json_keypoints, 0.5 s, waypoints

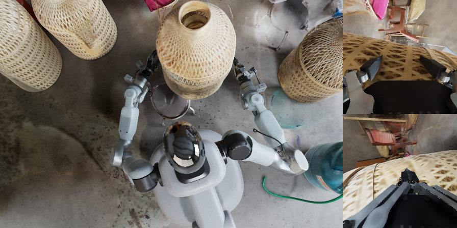R 454 -421 502, 96 -5 -28, -27 13 -95, 0. L 628 -42 497, 66 -74 -16, 18 -5 98, 92. Camera 6 -6 1963, 18 1 -98, -32 -94 -7
{"right": {"points": [339.1, -414.5, 535.5, 456.9, -421.9, 511.4, 451.4, -419.3, 492.3]}, "left": {"points": [549.0, 46.0, 515.9, 638.1, -45.3, 551.7, 617.8, -39.3, 441.5]}}

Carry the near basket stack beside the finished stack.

{"right": {"points": [282.8, -443.5, 547.4, 401.0, -455.9, 527.7, 396.4, -453.1, 508.4]}, "left": {"points": [517.7, -36.6, 527.3, 592.5, -138.4, 567.2, 574.2, -133.4, 456.6]}}
